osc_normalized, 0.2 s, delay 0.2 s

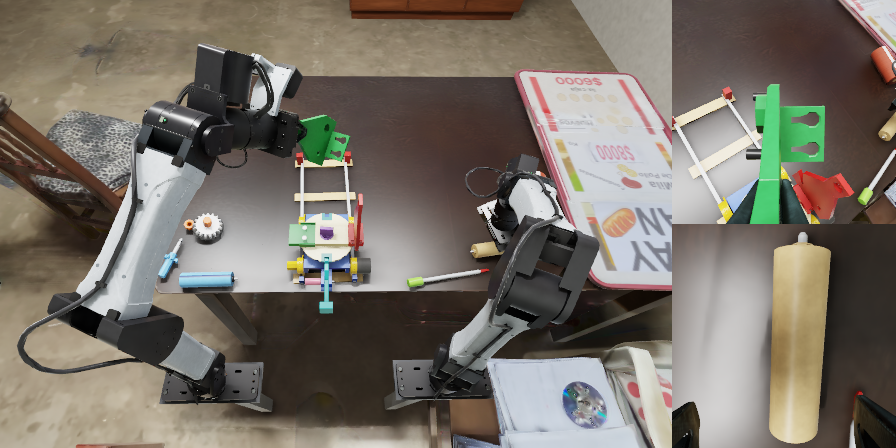R 322 -424 81, 11 -25 -96, -97 -23 -5, 75. L 358 49 396, 59 -55 -60, -54 -81 22, 8. Camera -98 -2 843, 51 -2 -86, -2 -100 2

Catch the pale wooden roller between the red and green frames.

[0.001, 0.001, 0.002, 0.000, 0.000, 0.000, -0.56, 0.000, 0.000, 0.000, 0.000, 0.000, 0.000, 1.00]
